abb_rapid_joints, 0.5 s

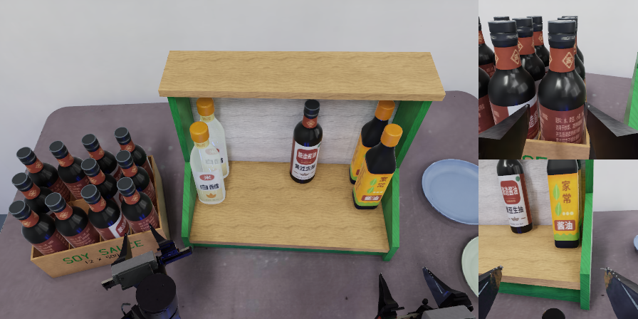R joints -2 1 2 -7 -13 5, 237 -269 153, 97 20 -12, 18 -98 -12, 88. L joints -41 68 19 43 -65 -6, 307 244 188, 91 41 -8, 41 -91 0, 47. Camera -21 3 871, 60 5 -80, 2 -100 -5
T_ROB_R: MoveAbsJ [-2.4,1.0,2.0,-7.0,-13.2,4.7], vmax, fine, tool0;
T_ROB_R: g_MoveTo 87.8;
T_ROB_L: MoveAbsJ [-41.2,68.4,18.7,43.0,-64.9,-6.5], vmax, fine, tool0;
T_ROB_L: g_MoveTo 47.1;

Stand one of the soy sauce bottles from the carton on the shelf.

T_ROB_L: MoveAbsJ [-43.4,85.4,30.6,60.9,-79.5,5.9], vmax, fine, tool0;
T_ROB_L: g_MoveTo 46.8;
